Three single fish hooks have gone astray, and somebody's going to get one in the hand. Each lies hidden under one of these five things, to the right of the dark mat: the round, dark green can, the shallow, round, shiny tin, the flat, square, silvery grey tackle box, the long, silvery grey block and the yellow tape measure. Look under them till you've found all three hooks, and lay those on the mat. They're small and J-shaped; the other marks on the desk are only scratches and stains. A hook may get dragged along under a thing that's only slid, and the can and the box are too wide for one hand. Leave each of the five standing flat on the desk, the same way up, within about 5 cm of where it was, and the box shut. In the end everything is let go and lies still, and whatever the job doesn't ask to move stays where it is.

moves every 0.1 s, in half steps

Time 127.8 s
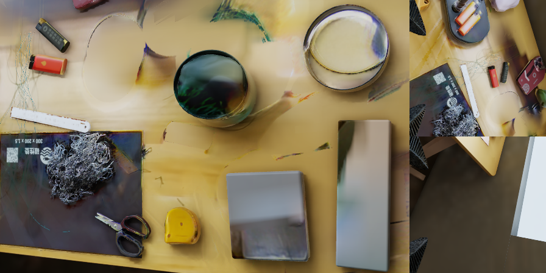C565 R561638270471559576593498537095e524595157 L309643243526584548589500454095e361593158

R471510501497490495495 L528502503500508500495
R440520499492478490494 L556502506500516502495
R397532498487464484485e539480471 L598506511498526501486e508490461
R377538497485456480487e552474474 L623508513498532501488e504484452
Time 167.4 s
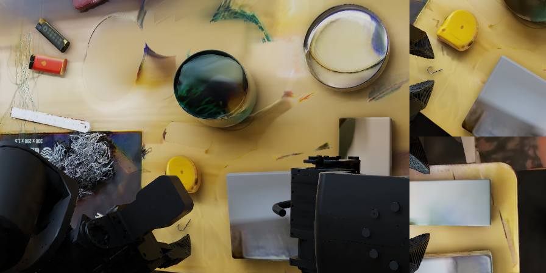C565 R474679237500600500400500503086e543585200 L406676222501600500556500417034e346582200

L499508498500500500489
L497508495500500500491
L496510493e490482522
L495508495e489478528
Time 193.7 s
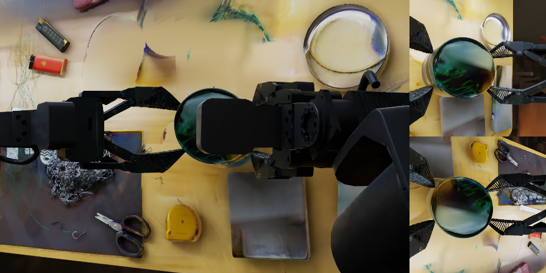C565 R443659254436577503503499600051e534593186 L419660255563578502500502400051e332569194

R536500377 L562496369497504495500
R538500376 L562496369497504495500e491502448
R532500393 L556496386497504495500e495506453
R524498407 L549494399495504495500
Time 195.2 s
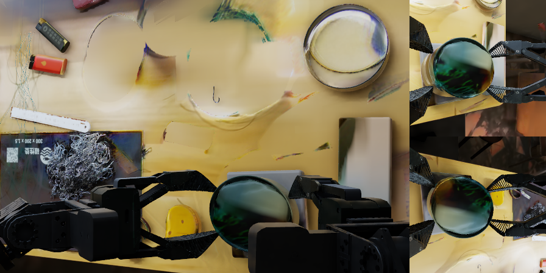C565 R453664229437577502502500600051e546587166 L429664231563577501499502400051e330569184

R491518496 L513520489
R507510498 L496512491
R525506498 L478508490
R523504498 L465494493
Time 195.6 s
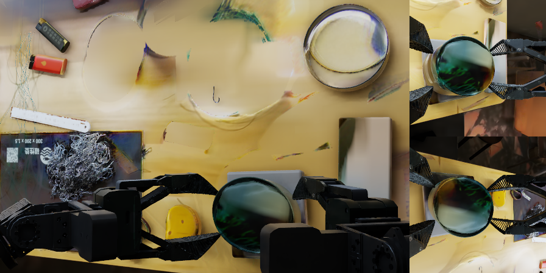C565 R455666229435576501502500600051e547587165 L427666229565576500498501400051e330569184

R516506500 L455482499
R505502497 L474488514504516507500
L491506527511532515500
L503512554519550523494
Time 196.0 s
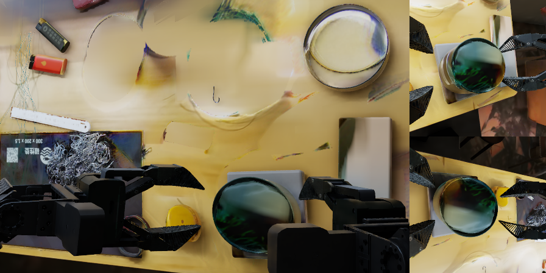C565 R456666229435576501502500600051e547586165 L421665232557582493481505402050e330568187

L502516565522564528494
L505514576526568529491e558548573
L503518575526568529494e562540574
L506518574524566529493
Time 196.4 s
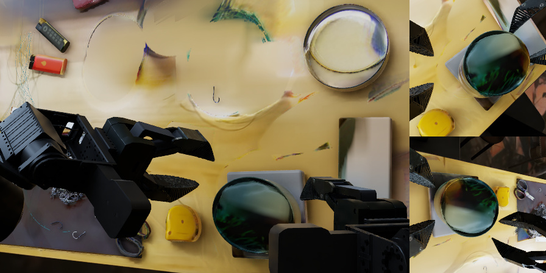C565 R456666228435576501502500600051e547586165 L421669246532594485435510425041e340576201

L501520577523566531495
L502522587522564528494
L502526598522562528500
L499524593517544521500
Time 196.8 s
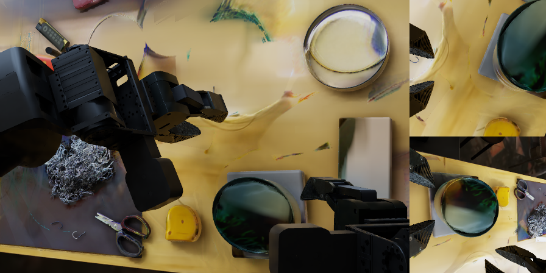C565 R456666228436576501502500600051e547586165 L421674263507599492408503462036e353577218

L500520579511530513500
L495514544504514507500
L500504515
hold
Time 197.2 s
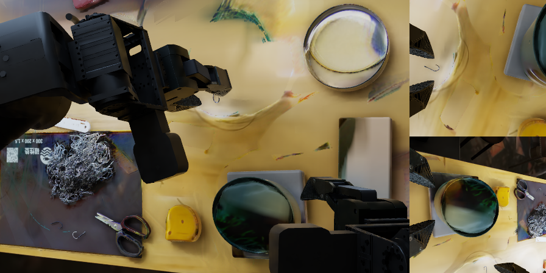C565 R456666228436576501502500600051e547586165 L420676271502600495405500470035e360576224

L503502495
L503502497
L503502497
L503502497e503508495
Le503508495
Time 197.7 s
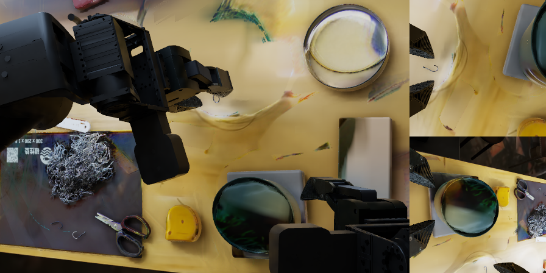C565 R456666228436576501502500600051e547586165 L421676271502600495404500471035e360577224

hold
hold
hold
L500502500500500500486
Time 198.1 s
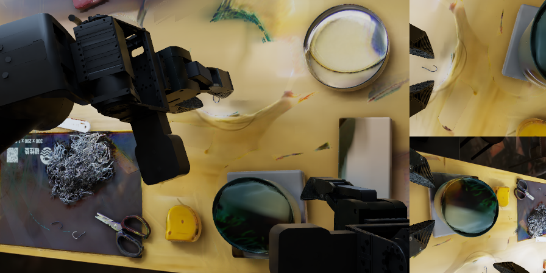C565 R456666228435576501502500600051e547586165 L421676271502600495404500470034e360577224

L502506499500500500486
L502508499500500500489
L502508499
L500508500
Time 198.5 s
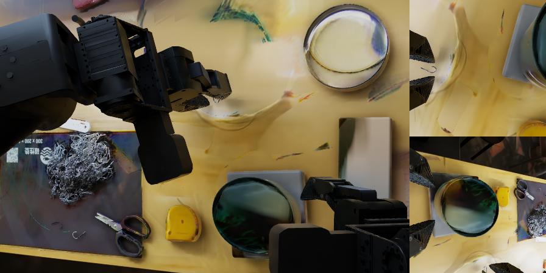C565 R456666228435576501502500600051e547586165 L421677271502600495405500470022e361577224

L499508498
L499508496
L500508494
L500508494
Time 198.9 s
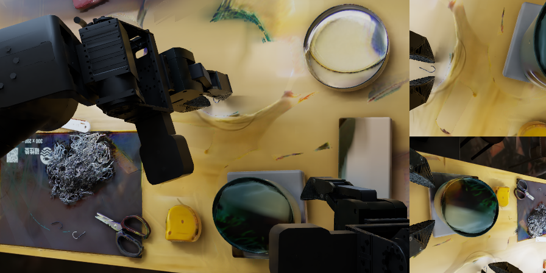C565 R456666228435576501502500600051e547586165 L421678271502600495405500470022e361578224

L500500500
hold
L500498500
hold
L500500498500500500495
L500500498500500500495
L500500500500500500480
L498500500500500500482
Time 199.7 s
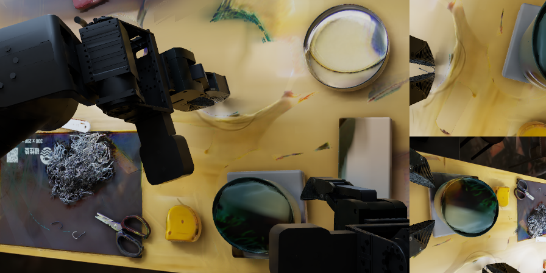C565 R456666228435576501502500600051e547586165 L421678271502600495404500470010e361578224

L498502500500500500489
L499502498500500500493
L499502498500500500493
L498502500500500500493
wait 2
L482486483500492500493
L463470466500484500493
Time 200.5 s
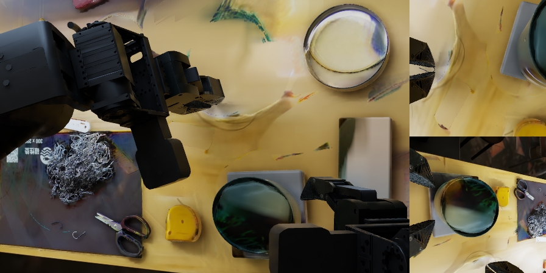C565 R456666228435576501502500600051e547586165 L418676268502600495406500467008e357577220

L439462439500470500493
L425462421500458498493
L413478405498448500493
L411490403498442500493
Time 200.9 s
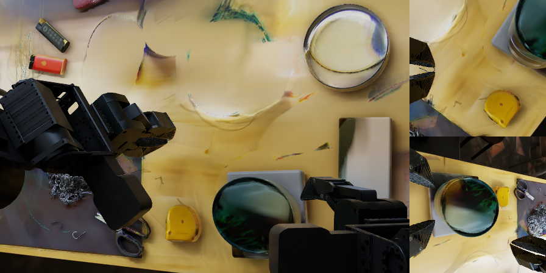C565 R456666228435576501502500600051e547586165 L402671254503600497422500438008e339573204

L416502402499446498493
L415506404498452500493e439458408
L421510414498464500493e453456426
L430514420498474500493
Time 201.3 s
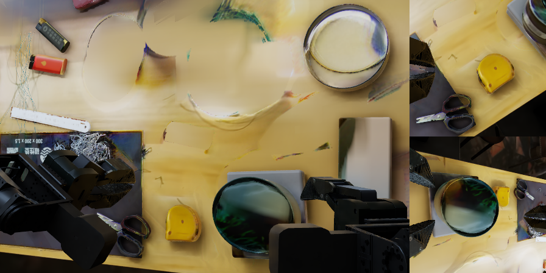C565 R456666228435576501502500600051e547586165 L385672237505600498445501417008e328565188

L453520449498486501493
L482522475
L497512495500498498517
L502504499500500498517
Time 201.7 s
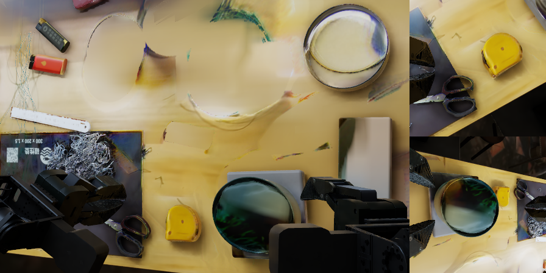C565 R456666228435576501502500600051e547586165 L381675232505600498449500414014e326562185

L502500499500500500514
L502500500500500500506
hold
L504500501
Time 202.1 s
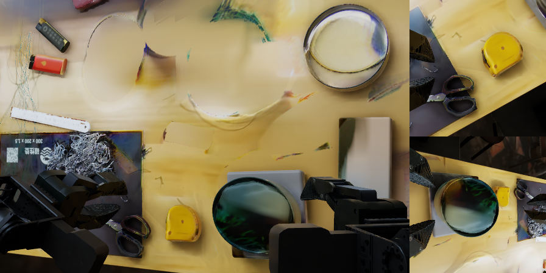C565 R456666228435576501502500600051e547586165 L380675232504600498449500414023e326562185

hold
hold
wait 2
L521480499499496496500
L542460498497492489500
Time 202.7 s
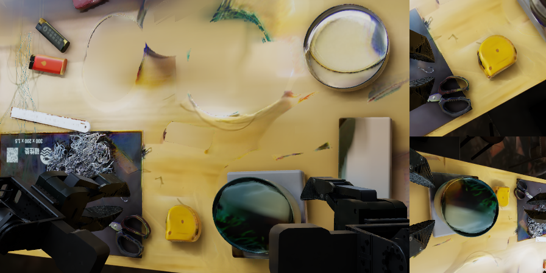C565 R456666228435576501502500600051e547586165 L384673231507600496450500413023e326562185

L577446499493478471508
L596444498490466460508
L597464500488460451517
L591484499487458447513
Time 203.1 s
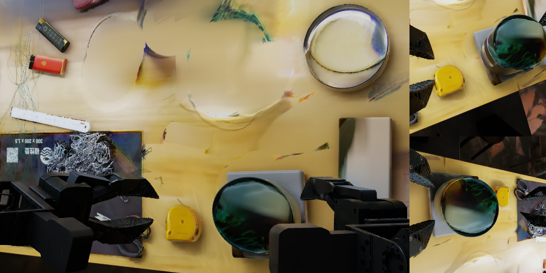C565 R456666228435576501502500600051e547586165 L404664231540591494474505404036e325562183

L587500498487460453516
L597506494486464457511e527552459
L589508490491474471508e534558463
L570510491494484482500
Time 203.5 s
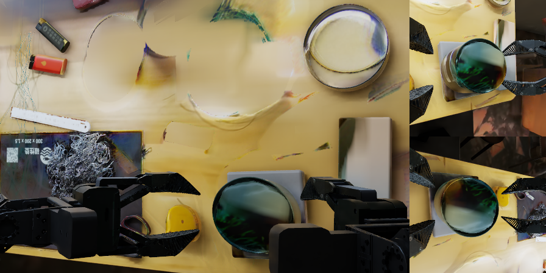C565 R456666228435576501502500600051e547586165 L422665230563578499496501400049e329569178

L538504495498494491500
L511502499
hold
hold
R494500509 L509508506
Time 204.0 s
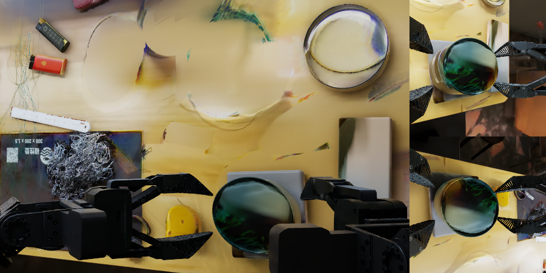C565 R456666229435576501502500600051e547586165 L426665230565576499498501400050e331572177

R488502515 L522514512
R482500512 L524508510
R482500506 L517500504
R479496501 L516496502
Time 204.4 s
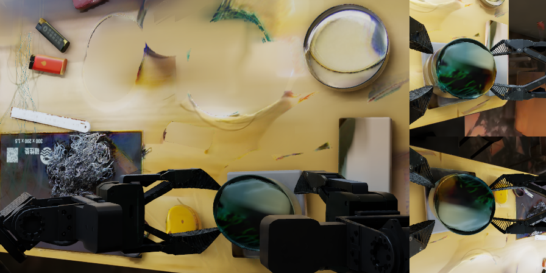C565 R454666230436577502502500600051e545588167 L429667231564576500499501400050e334575178

R477492500 L521492499
R477468509 L515470506
R477446517 L510448511
R460454558 L493456552
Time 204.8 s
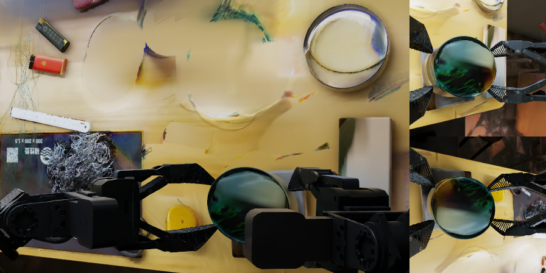C565 R452662233437578501503501600051e543589170 L428663234563577499499500400051e334575179

R447474592503496505500 L478476585
R438484612503498505500 L471486606
R440486615 L470488610e527526540
R440486615 L470490608e532528543
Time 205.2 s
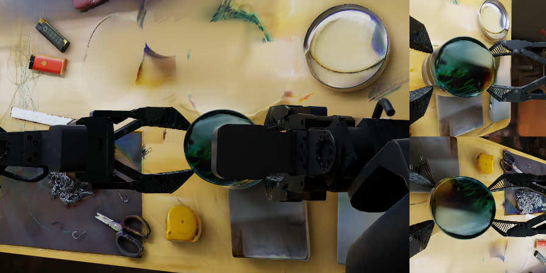C565 R444662252437578500502502600051e533594185 L420661254563577499498500400051e337577187

R440484615 L472492608
R441490609 L472500602
R443498603 L475506597
R457522561 L489530557
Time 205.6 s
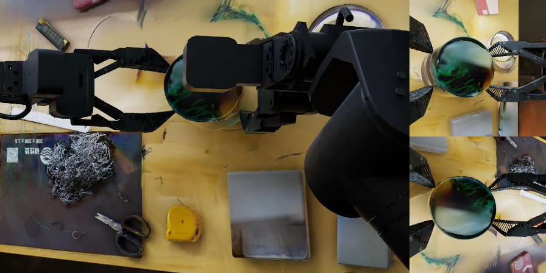C565 R436664272437577501502501600051e522594200 L413663273564577500499501400051e343580197

R472538530 L504550524
R483540504 L513548497
R484524500 L514532493
R483504502 L514512495
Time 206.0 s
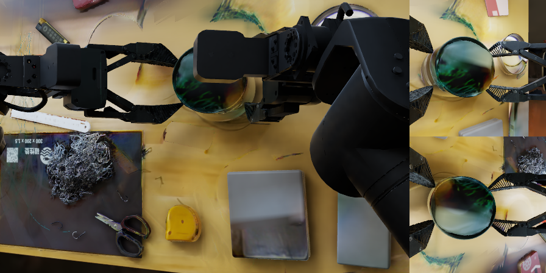C565 R436672273437577501502501600051e518594204 L412671275564577500499501400051e347583200

R484494500e501496511 L514502495
R483490502e503496511 L513498497
R485490502 L516496496
R485490502 L517494496
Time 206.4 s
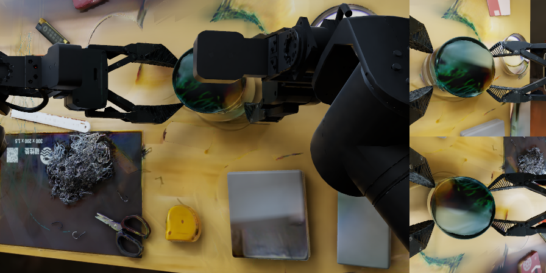C565 R435672274437577501502501600051e519593205 L411672275564577500500501400051e348583200

R485490500 L517494496
R485490500 L517494496
R485490500 L517496496
R485492500 L518498494
R485496500 L516500494
R487498501 L514502495
R490496499 L509502496
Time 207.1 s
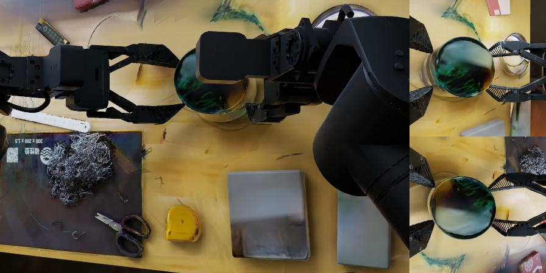C565 R436673274436577501502501600051e519593205 L412673275564577500499501400051e348583200

R506496501e518492509 L493504496
R522498502e529490507 L478504496
R538476504 L466478497
R543454503 L454454501
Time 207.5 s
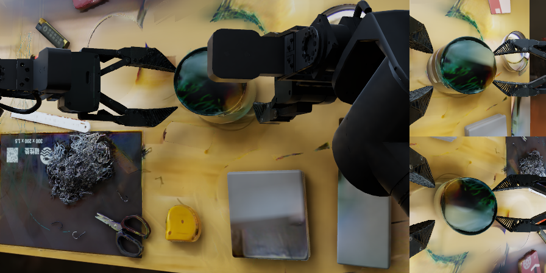C565 R440670274435576501501500600051e525591205 L408670274565576499498500400051e345581200

R543414501502498499523 L453414506500498502523
R549392500500500498523 L452390502500500502523
R540400504502500500531 L460398504502500500530
R532422502502500500520 L467424502502500500520e470472480
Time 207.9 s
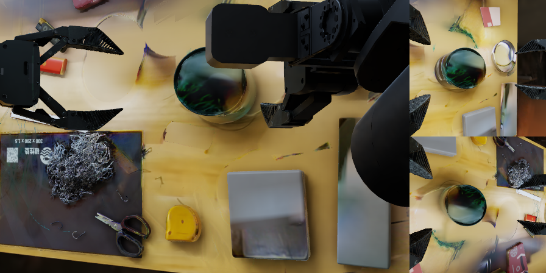C565 R448651274435576501501500600078e534589203 L400651274565576499499500400078e336573196

R517462498500500500512 L484462498500500502511e489492487
R506488501 L493488502502500500505
hold
hold
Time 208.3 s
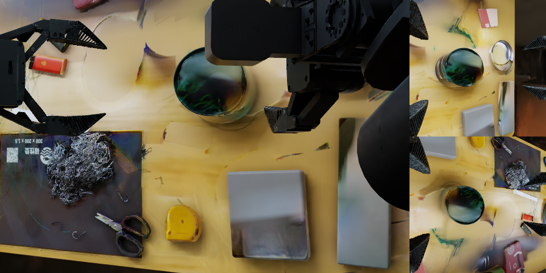C565 R449648274435576501501499600087e537588203 L398648274565576499498500400086e335573195

hold
hold
hold
hold
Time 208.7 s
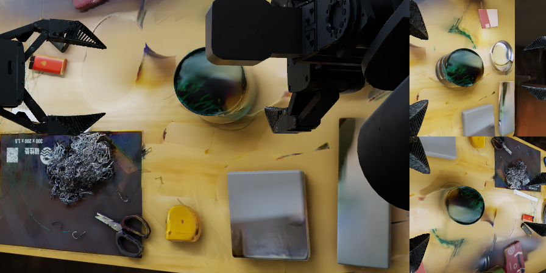C565 R449648274435576501501500600087e537588203 L398648274565576499498500400086e335573195

hold
hold
hold
hold
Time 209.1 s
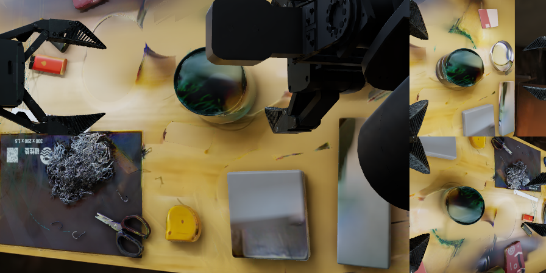C565 R449648274435576501501500600087e537588203 L398648274565576499498500400086e335573195

hold
hold
hold
hold
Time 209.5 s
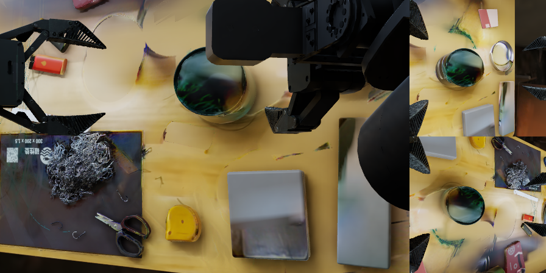C565 R449648274435576501501500600087e537588203 L398648274565576499498500400086e335573195

done
